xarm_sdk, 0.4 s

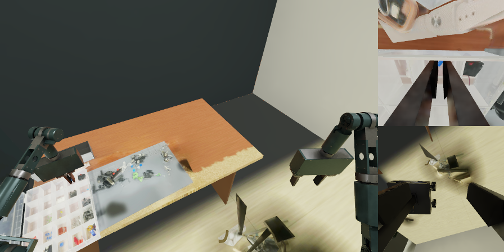R 472 -423 139, -1 -1 -100, 3 -100 1, 80. L 555 525 17, 0 0 -100, 53 -85 0, 6. Base. Camera 109 1 725, 75 0 -66, 0 -100 0
right.set_servo_cartesian([472.2, -422.8, 139.4, 179.6, 0.4, 1.5])
right.set_gripper_position(850)
left.set_servo_cartesian([554.8, 525.3, 16.9, -180.0, 0.2, 31.7])
left.set_gripper_position(63)
base.move(0.0, 0.0, 0.0)

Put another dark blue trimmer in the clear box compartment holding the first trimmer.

left.set_servo_cartesian([554.9, 526.2, 16.2, -179.8, 0.0, 31.3])
left.set_gripper_position(222)
